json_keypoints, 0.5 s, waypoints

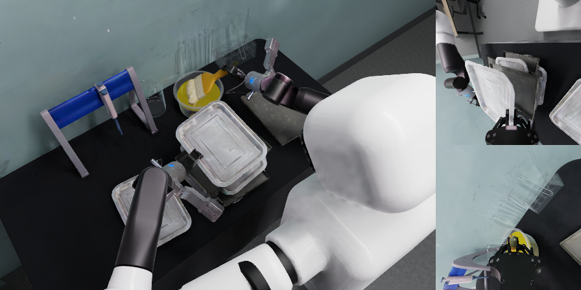R 647 -163 172, 91 6 -41, -31 -54 -78, 12. L 400 115 182, 36 -68 -64, -2 68 -73, 10. Camera -82 375 1103, 44 -31 -84, -57 -82 0
{"right": {"points": [537.6, -170.5, 220.6, 651.9, -154.3, 184.2, 642.0, -171.5, 159.4]}, "left": {"points": [356.6, 196.1, 259.2, 399.4, 125.4, 170.9, 400.0, 104.6, 193.1]}}

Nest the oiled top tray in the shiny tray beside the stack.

{"right": {"points": [534.6, -173.2, 168.7, 647.7, -157.8, 130.2, 641.8, -167.9, 114.0]}, "left": {"points": [364.2, 264.2, 262.3, 406.6, 189.7, 177.7, 406.8, 175.9, 192.2]}}
